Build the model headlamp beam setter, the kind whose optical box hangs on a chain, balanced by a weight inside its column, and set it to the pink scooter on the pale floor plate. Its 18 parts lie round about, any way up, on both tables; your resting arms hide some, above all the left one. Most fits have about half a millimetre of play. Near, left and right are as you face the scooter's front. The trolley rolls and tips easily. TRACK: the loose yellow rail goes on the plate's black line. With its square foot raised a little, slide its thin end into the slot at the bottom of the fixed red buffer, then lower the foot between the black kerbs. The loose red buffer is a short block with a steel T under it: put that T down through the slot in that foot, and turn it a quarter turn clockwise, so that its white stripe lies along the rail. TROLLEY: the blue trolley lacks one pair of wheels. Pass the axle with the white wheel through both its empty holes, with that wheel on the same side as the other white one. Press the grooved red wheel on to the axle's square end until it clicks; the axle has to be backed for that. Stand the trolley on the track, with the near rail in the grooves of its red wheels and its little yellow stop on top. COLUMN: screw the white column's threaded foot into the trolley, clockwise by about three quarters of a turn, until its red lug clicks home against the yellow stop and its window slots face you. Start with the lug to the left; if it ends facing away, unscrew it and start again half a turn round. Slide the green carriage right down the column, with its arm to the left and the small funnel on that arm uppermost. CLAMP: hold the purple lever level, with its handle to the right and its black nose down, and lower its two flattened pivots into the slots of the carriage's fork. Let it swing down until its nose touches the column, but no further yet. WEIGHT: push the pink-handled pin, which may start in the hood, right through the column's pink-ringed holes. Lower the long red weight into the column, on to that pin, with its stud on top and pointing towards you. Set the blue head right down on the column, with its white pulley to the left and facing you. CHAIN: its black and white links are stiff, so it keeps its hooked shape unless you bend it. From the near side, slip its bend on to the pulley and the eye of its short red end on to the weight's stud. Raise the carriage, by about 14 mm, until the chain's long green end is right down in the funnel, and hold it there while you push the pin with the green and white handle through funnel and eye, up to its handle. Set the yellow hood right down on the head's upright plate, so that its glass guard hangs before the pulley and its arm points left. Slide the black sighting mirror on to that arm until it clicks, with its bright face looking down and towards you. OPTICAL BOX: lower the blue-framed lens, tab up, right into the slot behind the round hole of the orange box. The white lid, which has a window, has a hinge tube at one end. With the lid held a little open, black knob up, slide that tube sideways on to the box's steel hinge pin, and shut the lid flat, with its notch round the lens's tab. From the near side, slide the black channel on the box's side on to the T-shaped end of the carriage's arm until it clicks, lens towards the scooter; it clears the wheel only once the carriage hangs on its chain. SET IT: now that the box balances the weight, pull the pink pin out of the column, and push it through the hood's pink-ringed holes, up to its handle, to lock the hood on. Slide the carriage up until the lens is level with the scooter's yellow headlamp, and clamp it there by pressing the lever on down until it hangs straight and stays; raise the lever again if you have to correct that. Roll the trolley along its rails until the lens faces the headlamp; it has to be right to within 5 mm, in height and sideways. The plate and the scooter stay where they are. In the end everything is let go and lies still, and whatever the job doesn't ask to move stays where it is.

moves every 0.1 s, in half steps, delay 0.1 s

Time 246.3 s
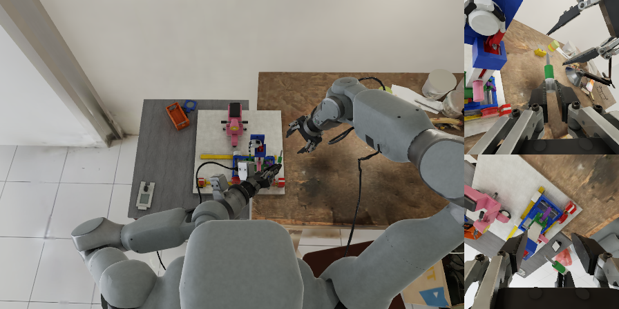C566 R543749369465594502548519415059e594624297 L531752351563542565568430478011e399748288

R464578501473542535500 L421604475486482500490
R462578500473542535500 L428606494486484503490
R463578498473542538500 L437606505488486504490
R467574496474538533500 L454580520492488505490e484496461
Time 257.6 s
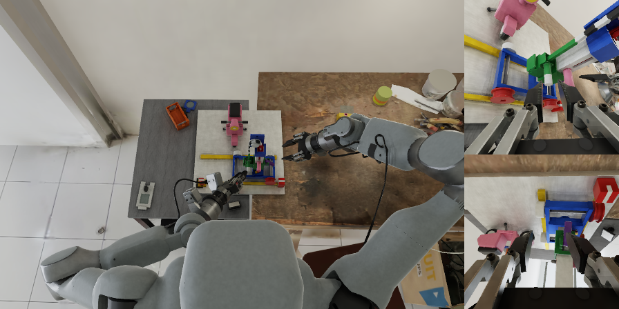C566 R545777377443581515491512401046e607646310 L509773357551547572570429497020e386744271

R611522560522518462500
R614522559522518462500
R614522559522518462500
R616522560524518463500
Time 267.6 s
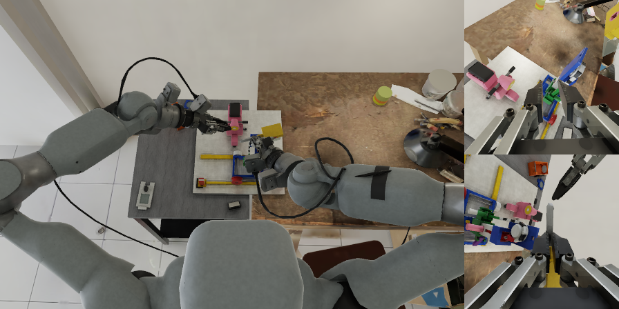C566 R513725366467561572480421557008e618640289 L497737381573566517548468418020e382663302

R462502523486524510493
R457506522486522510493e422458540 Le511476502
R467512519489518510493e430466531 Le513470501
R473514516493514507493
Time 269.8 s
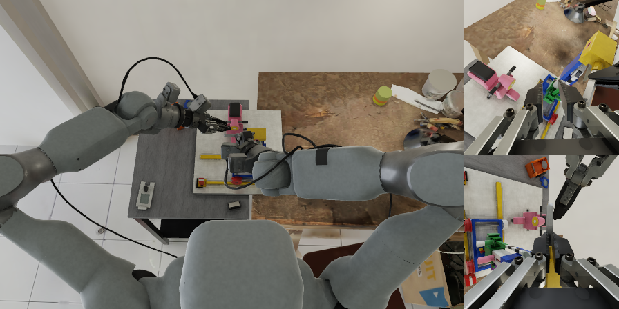C566 R503732371477568570501428570008e585619297 L497737381573566517548468419020e384657302

R502508501e462478490
R500510500e455474488
R506508502
R503510499
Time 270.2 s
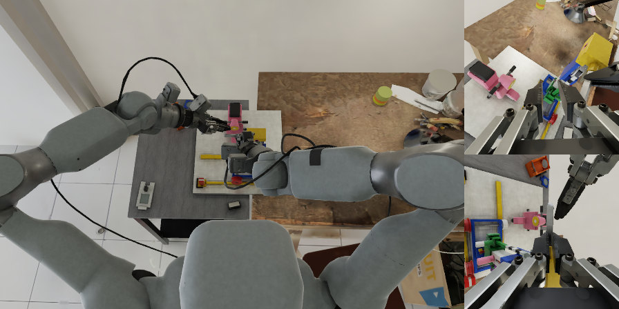C566 R503733372477568570501428570008e581616296 L497737381573566517548468419020e384657302

R501512498
R501514498e482498505
R499514497e482498505
R501510498
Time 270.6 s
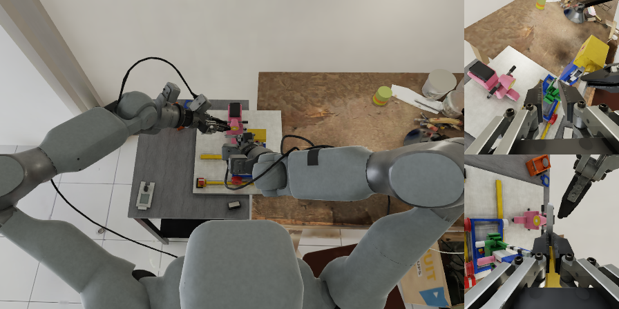C566 R503735372477568570501428570008e579616297 L497737381573566517548468419020e384657302

R501510498
R499514497
R499514497
R499512497
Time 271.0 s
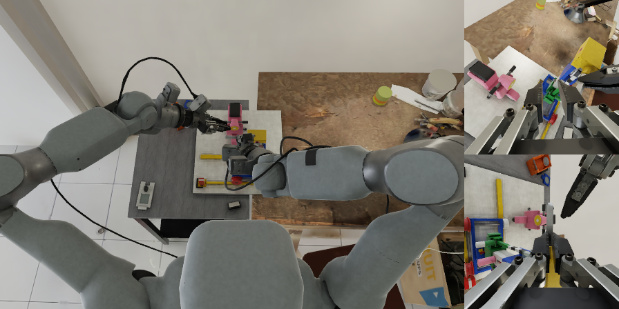C566 R503736372477568570501428570008e578616298 L497737381573566517548468419020e384657302

R499512497
R499512497
R499510497
R500508496
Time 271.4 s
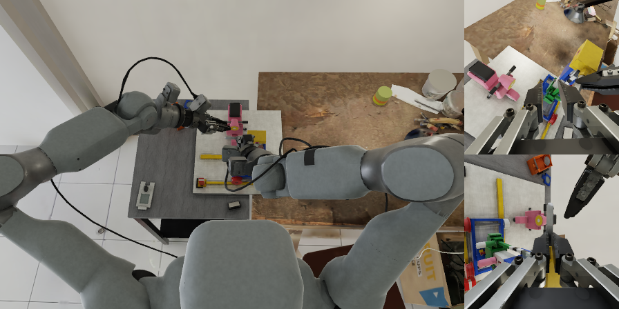C566 R503738372477567570501428569008e577617299 L497737381573566517548468419020e384657302

R500500500
hold
hold
hold
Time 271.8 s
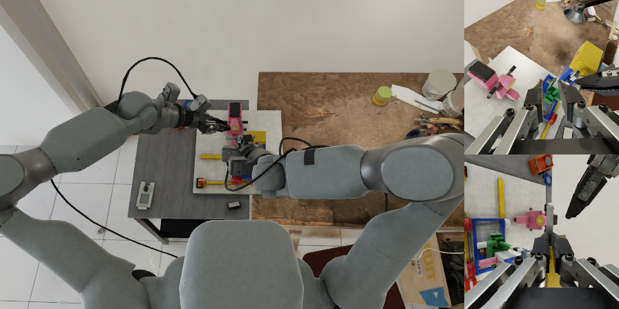C566 R503738372477568570501429570008e577617299 L497737381573566517548468419020e384657302

R500502500
R500506500
R500506500
R500506500
R501504498
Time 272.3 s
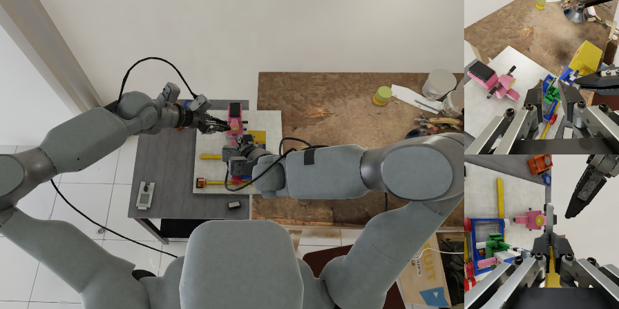C566 R503738372477568570501428570008e577617299 L497737381573566517548468419020e384657302

R500500500
hold
hold
hold
hold
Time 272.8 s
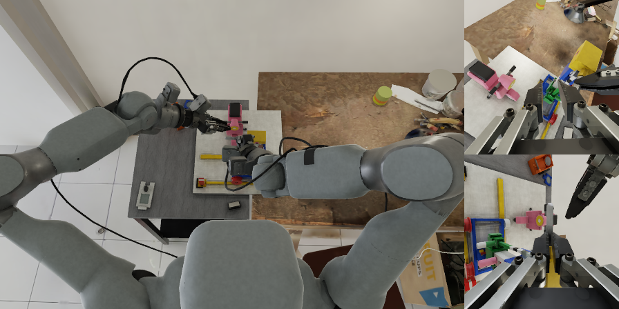C566 R503738372477568570501428570008e577617299 L497737381573566517548468419020e384657302

hold
R500502500
R500504500
R500506500
R500508500
R500508500
R500500500
hold
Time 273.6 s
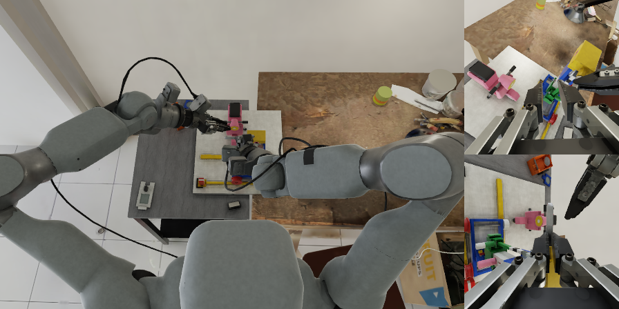C566 R503738373477567570501428569008e577617300 L497737381573566517548468419020e384657302

hold
hold
hold
R500498500502500501540
R500498500502500501540
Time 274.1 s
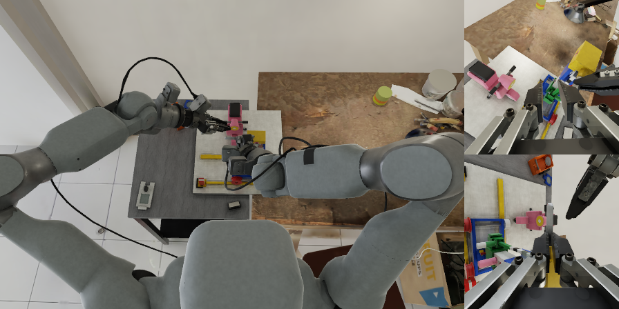C566 R503738373477567570501428569013e577617299 L497737381573566517548468419020e384657302

R499500497500500500540
R500502496500500500533
R502500494500500500520
R501500491498500499510
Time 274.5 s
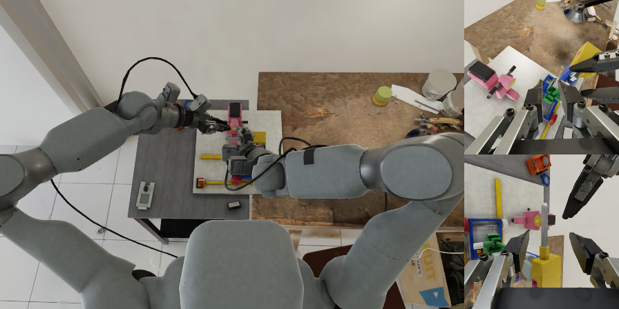C566 R503738373477567571501428569059e577617299 L497737381573566517548468419020e384657302

R504492483
R505484474e520492477
R505492463495508504500
R503506454490514508500
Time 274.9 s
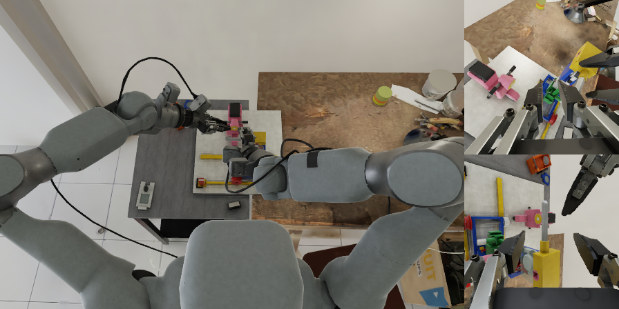C566 R504735369479568570504429570065e578616298 L497737381573566517548468419020e384657302

R498534447484526514500
R497556446481536519500
R489580439475540520500
R489588439473544520500
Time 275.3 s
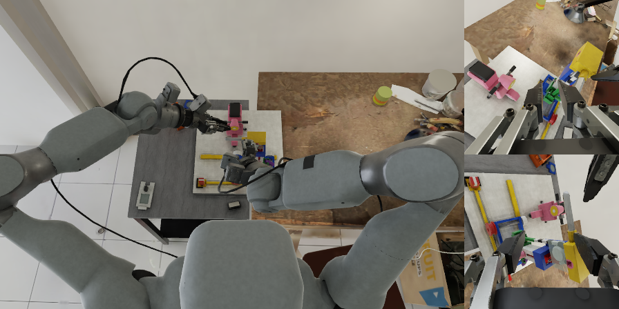C566 R505745360488574566531440574065e577621304 L497737381573566517548468419020e384657302

R488590440473546520500e484576592
R490588441474546522500e498594596
R486592436472546525500
R489590439472548522500
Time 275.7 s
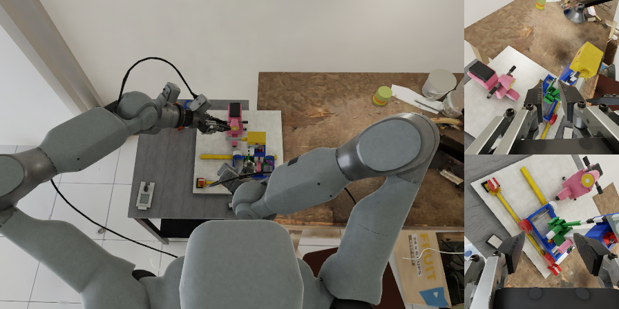C566 R504762349496584554564460566065e574636320 L497737381573566517548468419020e384657302

R491582444475544520500e517616570
R489576450478540519500e536630563
R490570449476536518500
R492558457480532516500
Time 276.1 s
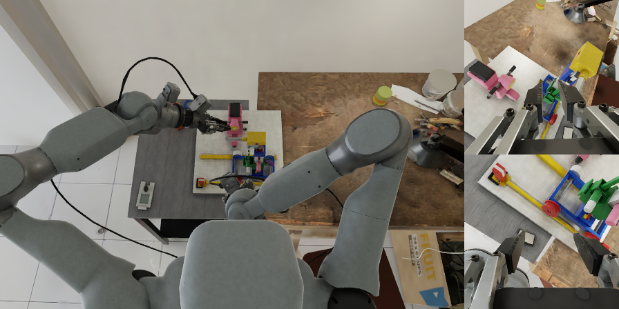C566 R503775341499590543583477550065e576653330 L497737381573566517548468419020e384657302

R495552463483530515500e535600523
R498554463481530514500e545612519
R494552461481528514500
R493544467485524512500
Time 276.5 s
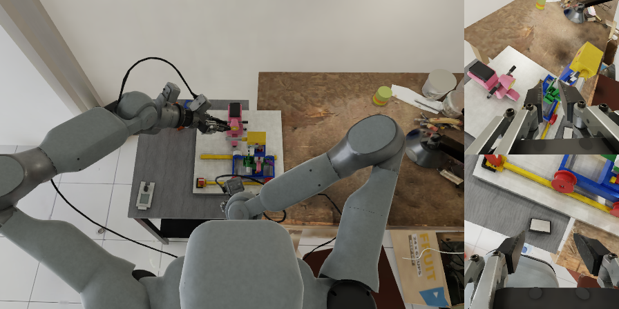C566 R503786334498595532594491533065e581671334 L497737381573566517548468419020e384657302

R496534473490518508500e522566502
R497526479491514506500e524564499
R495514485494508506500
R497504493
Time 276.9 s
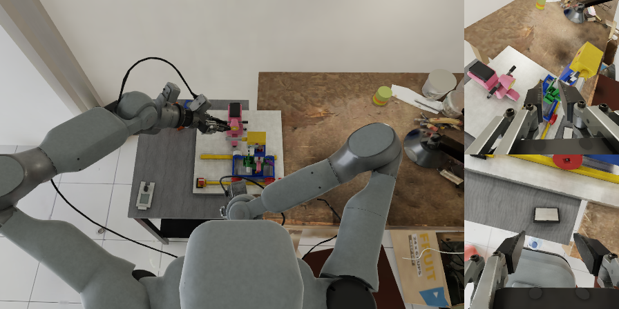C566 R502792330496596527598498522065e585682335 L497737381573566517548468419020e384657302

hold
R498500496
R498500496
R498500496
R498500496
R498500496
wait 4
R499512509
R495522518
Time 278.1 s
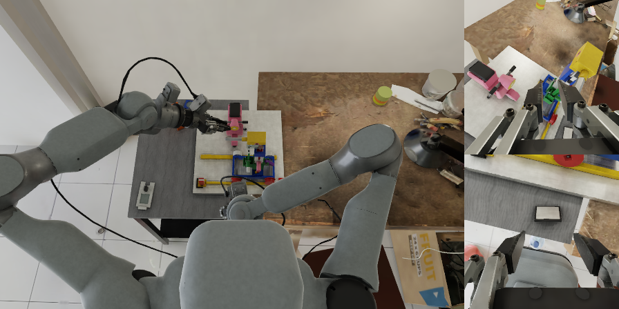C566 R502792330495596526598499521065e585683335 L497737381573566517548468419020e384657302

R498534525
R498534525e496532502
R499530521498500496500e497530501
R500520512
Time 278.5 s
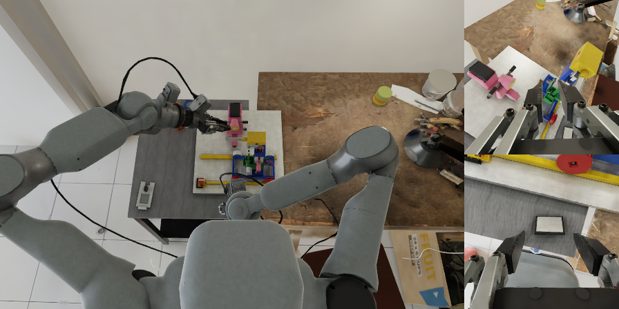C566 R501798334495596526598499521065e585687335 L497737381573566517548468419020e384657302

R499516509
R500518504
R501518503
R501516503
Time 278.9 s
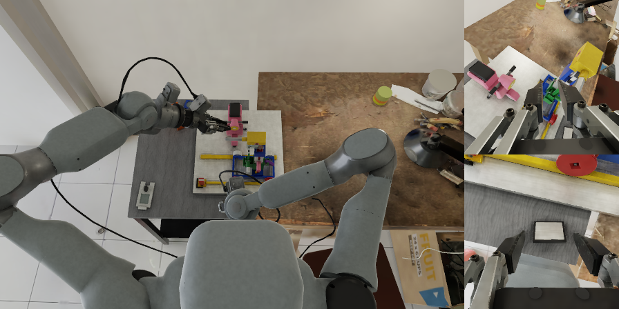C566 R500801336496597526598499520065e585690335 L497737381573566517548468419020e384657302

R500512500
R502512501
R502512501
R502512501
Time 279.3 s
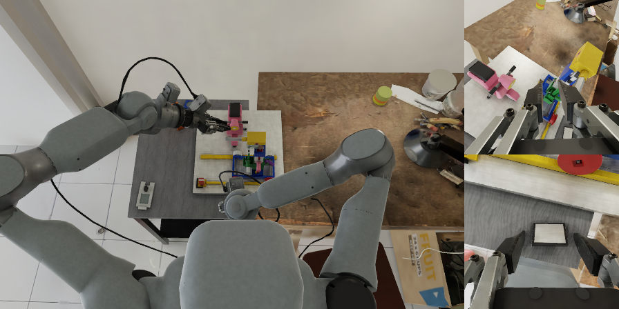C566 R500803337496597526598499520065e584691335 L497737381573566517548468419020e384657302

R500512500
R500508500
R501504498
hold
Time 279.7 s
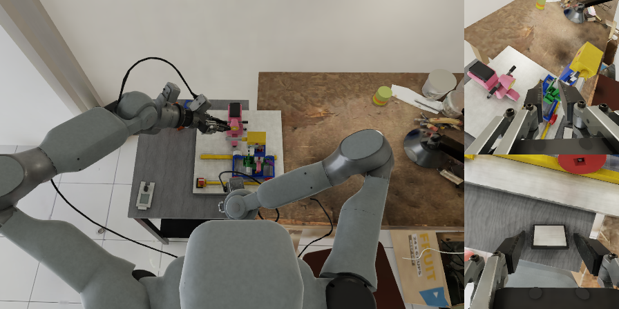C566 R500804337496597526598499520065e584691335 L497737381573566517548468419020e384657302

hold
R501502498500500500460
R501502498500500500460
R501502498500500500460
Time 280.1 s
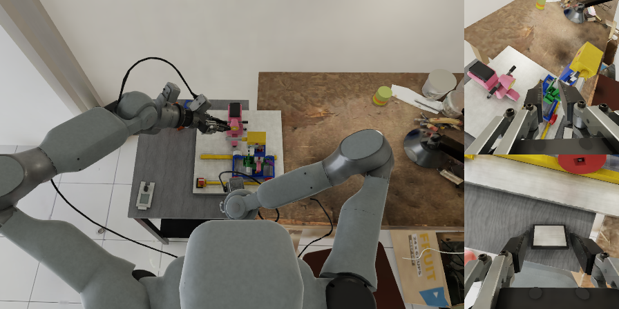C566 R500804337496597526598499520049e584691335 L497737381573566517548468419020e384657302

R501502498500500500460
R501502498500500500460
R501502498500500500460
hold
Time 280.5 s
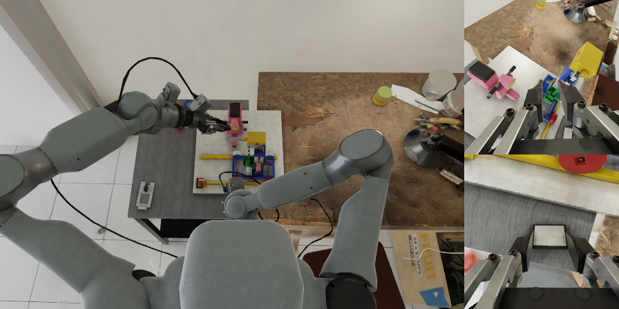C566 R500804337496596526598499520044e584691335 L497737381573566517548468419020e384657302

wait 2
R501496498 L492506495495500497513
R501490498 L482510491493498493513
R496472507502496501490 L451528483481494485509
R491454518506492502490 L430540472472492477500
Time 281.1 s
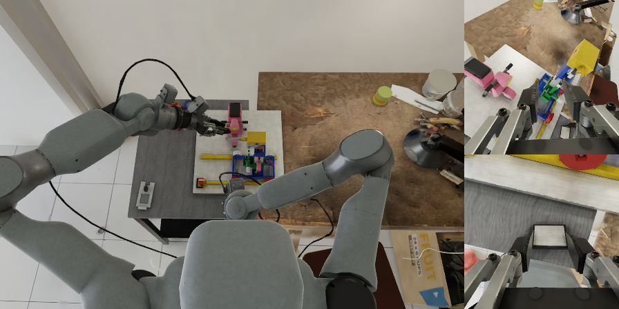C566 R500803336496597525598499521044e584690335 L495738379576563514546462420031e383659301

R472434539516480508490 L407556467465490470500
R458424554525468513490 L400560460461490468500
R446420565533460519490 L393566460459488467500
R442422565536456521490 L396564459459488467500
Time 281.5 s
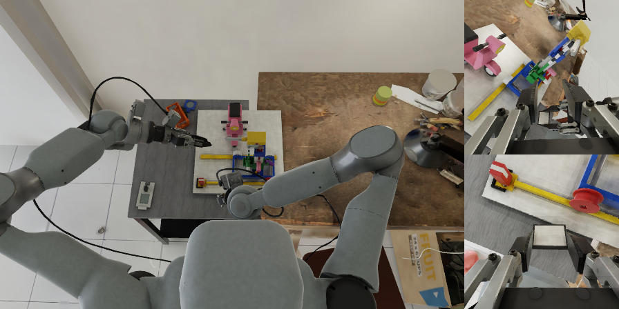C566 R493791345483592536593502538044e587683334 L479746370588547503538434435032e375669295

R443430556536458521490 L393566460458488469500
R442432553540460523490 L393566460458490469500
R443442542541462524490e531504484 L402564463463490472500
R444448535540466526490e526516488 L410562466466490476500
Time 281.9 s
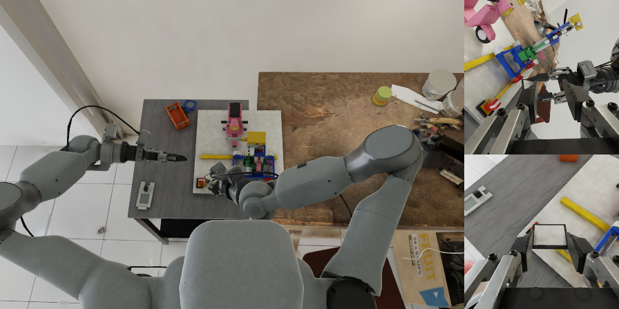C566 R479776356454573551576502566044e593678331 L460756360597524498521411458032e373679293

R441458522542470527490 L439544477478494483500
R445462519544474528490 L458534487485496493500
R448476507541476524490 L483514496495498497500e498518496
R452482505539480520490 L493508500e495512492
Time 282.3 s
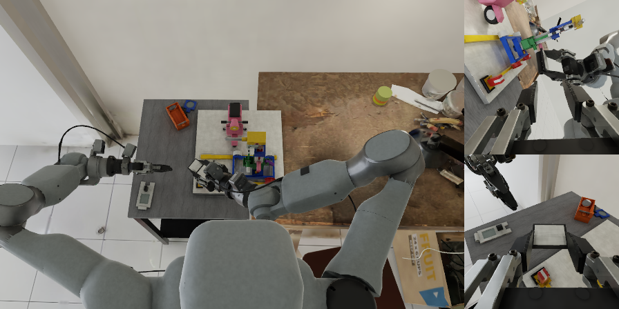C566 R466765360430543556559492580044e595683330 L450763356599513499512405472032e374686295

R467494503526488515490 L496502502
R483500504516494508490 L496502502
R494500506508498503490 L494502501
R498500503 L494502501
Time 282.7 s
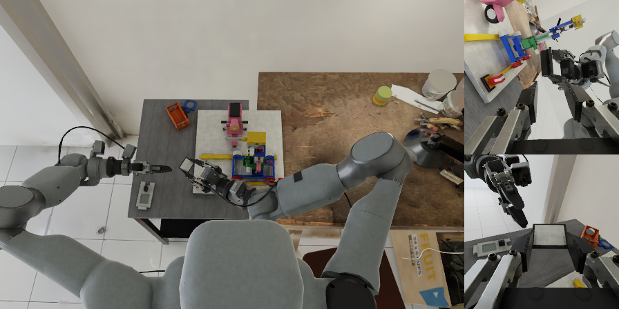C566 R460763360421526556553483583044e591689332 L449764356599512499511405472032e373687295

R500498504 L496502502
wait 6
L513500506
L526502512498500499500
L539502513
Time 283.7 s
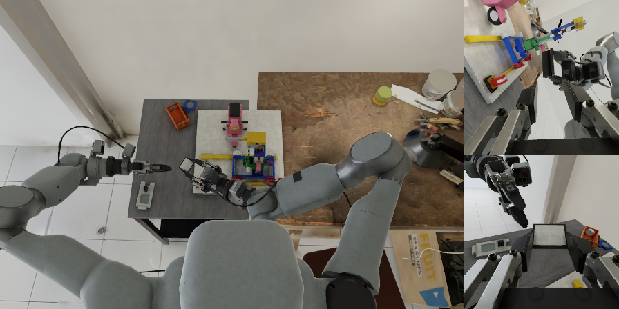C566 R460763360421526556553483583044e591689332 L450764357599513500512405473032e374687295

L540502511498500496500
L537500509
L524502503
L519500500
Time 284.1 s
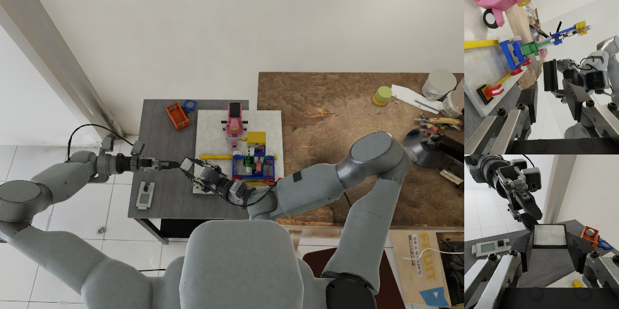C566 R460763360421526556553483583044e591689332 L457764360599511500511404474032e375688299

L519502500
L521502497e498510496
L519500496e496510495
L511498498
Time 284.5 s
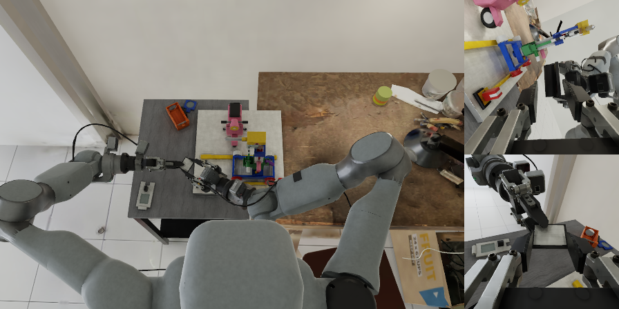C566 R460763360421526556553483583044e591689332 L460765360599511500511404474032e376689299

L511500498
L514502500
L515500498
L509498497
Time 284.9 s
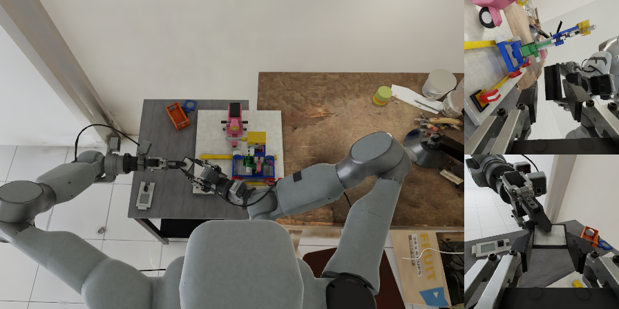C566 R460763360421526556553483583044e591689332 L462765360599511500511404474032e376690299

L504498498
hold
hold
L503498499501500498468
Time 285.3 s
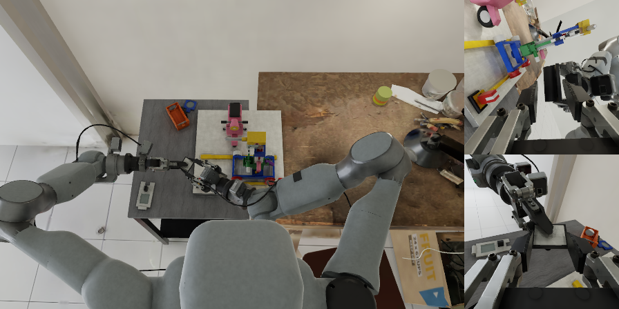C566 R460763360421526556553483583044e591689332 L463765360599511500510404474032e376690299

L506498499501500498468
L506500499500500500478
L504502498500500500481
L504500498500500500481
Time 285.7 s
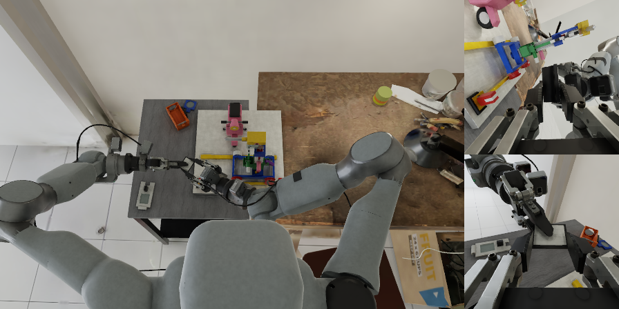C566 R460763361422526556553483583044e591689333 L463765360599510500510404473019e376690299

L504500498500500500481
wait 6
R498498499500500500516
R498498499500500500516
R498498499500500500514
